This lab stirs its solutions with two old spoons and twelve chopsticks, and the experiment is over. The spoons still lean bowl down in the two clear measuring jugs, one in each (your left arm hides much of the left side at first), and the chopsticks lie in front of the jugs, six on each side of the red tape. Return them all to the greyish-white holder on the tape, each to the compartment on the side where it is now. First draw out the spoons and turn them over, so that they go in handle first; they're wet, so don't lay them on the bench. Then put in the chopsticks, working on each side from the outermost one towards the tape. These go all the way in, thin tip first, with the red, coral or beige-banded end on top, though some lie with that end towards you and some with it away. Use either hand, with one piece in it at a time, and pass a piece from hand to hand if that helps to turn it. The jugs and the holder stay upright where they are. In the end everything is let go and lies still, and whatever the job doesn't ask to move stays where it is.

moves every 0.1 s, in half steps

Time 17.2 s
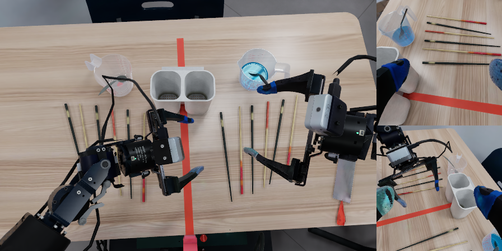C574 R523609284409531527525490596091e595578223 L507647282588539528520522405091e434614223

L490500505498494500460
L482502507496490500460
L457504518494478502460
L439508522490468503474e463474488
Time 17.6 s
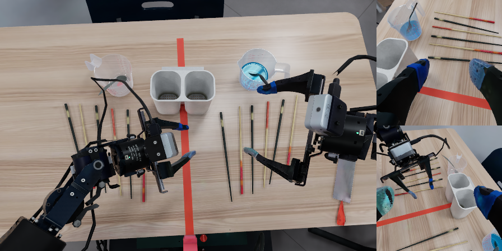C574 R523609284409531527525490596091e595578223 L501646286584539537531520407042e432613221

L426508526488464503486e457468489
L425514518486470505495
L449506515492478504500
L449506515492478502500
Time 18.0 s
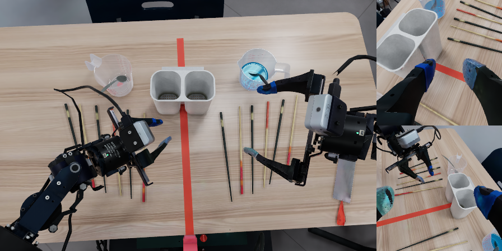C574 R523609284409531527525490596091e595578223 L489647291575543550549515414032e426609219

L441506521488472501500
L447506519490476503500
L449504515492476502500e484484493
L441504519490470501500e482482491
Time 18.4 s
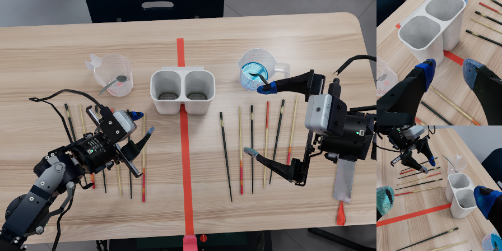C574 R523609284409531527525490596091e595578223 L478647296564547561564511424032e424607217

L449508513490478503500
L451508511490478501500
L439504520490470501500
L449506515490476501500
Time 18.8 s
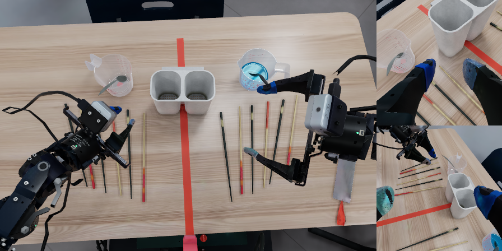C574 R523609284409531527525490596091e595578223 L468647299552551568576508436032e422605216

L451506515490476501500
L443508519488470501500
L455506515492478502500
L461510514492480502500
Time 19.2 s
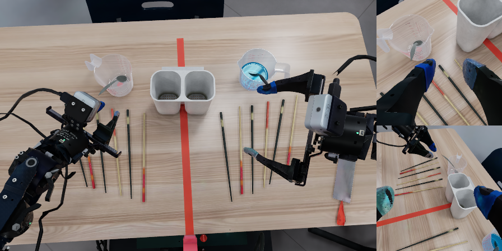C574 R523609284409531527525490596091e595578223 L459648303540555573586506449032e422604215

L461514518490476499500
L463512520492476500500
L481508513494486498500
L489508511494488498500
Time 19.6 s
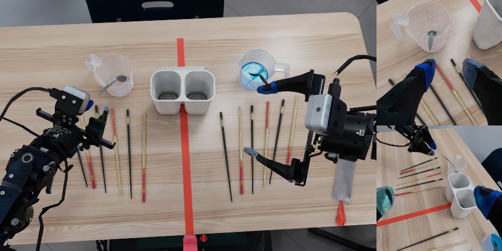C574 R523609284409531527525490596091e595578223 L452650305530559575592504460032e423605216

L489512513494486500500
L493512514496488498500
L495512512496490498500
L495514510494490500500
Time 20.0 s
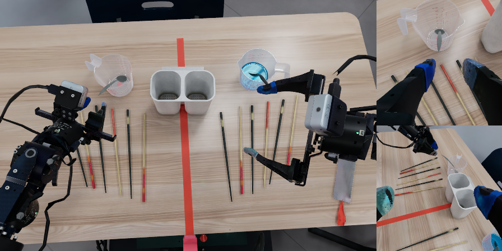C574 R523609284409531527525490596091e595578223 L450652308524561576595503468032e424607218

L495512510496490500500
L495512510496492498500
L498510506496494498500
L500506502
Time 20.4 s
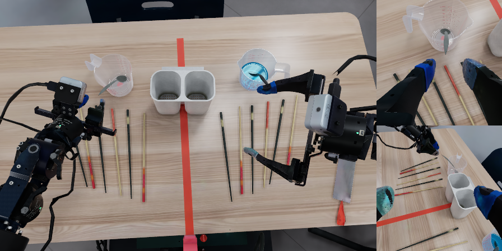C574 R523609284409531527525490596091e595578223 L449653310520562576596503472032e426608219

L502504500
L502506498
L502506498
L502504498
hold
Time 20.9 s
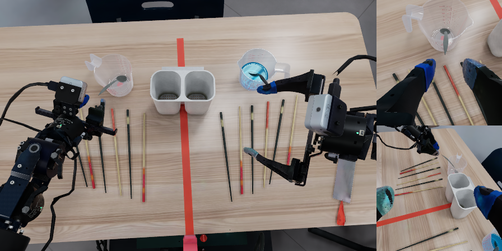C574 R523609284409531527525490596091e595578223 L449653310520562576596502473032e426608220

hold
hold
R494504502498502502460 L500506506
R490506505496504502460 L501510510
R477512511488508505460 L505516522500498496500
